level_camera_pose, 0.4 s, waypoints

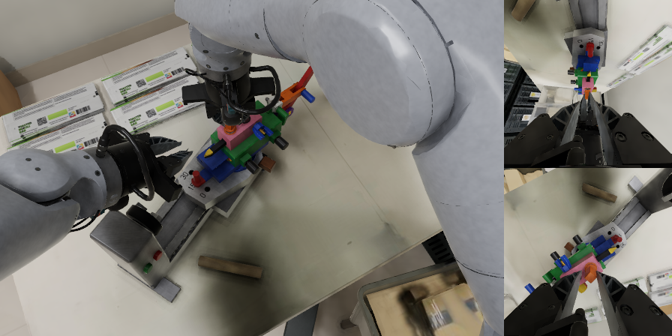R -35 616 407, 0 100 0, -99 0 -13, 23. L -105 568 330, 54 59 59, -74 0 67, 23. Camera 809, 0 89 46, 100 0 0
R491654352500600500401500487023 L474642333554559559426500567023

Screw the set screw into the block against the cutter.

R491653351499600500426499433024
